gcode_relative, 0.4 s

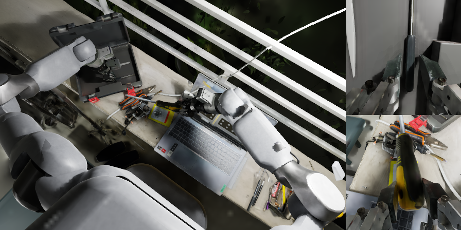R 388 186 153, -23 63 -74, 94 34 0, 33. L 367 540 23, 16 -13 -98, -60 -80 1, 23. Camera 130 11 1122, 22 16 -96, 59 -81 0

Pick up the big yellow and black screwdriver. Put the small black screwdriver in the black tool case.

T1 G91 G1 X0.5 Y-0.1 Z-0.4 A0.0 B0.0 C0.0 S16.3
T2 G91 G1 X-0.4 Y-0.1 Z-0.2 A0.0 B0.0 C0.0 S24.3
